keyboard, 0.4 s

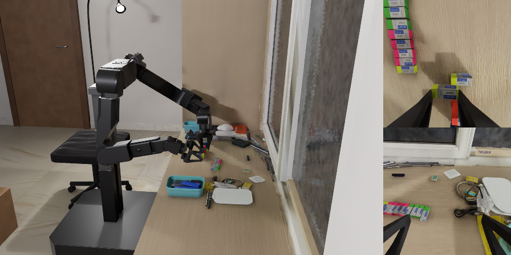R 45 708 1538, 94 34 -10, -9 -3 -100, 99. L 76 754 1742, 6 98 -18, -96 11 25, 33. Camera 813, 0 34 94, 100 0 0

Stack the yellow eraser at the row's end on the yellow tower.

L> a15 f7 w1 x11
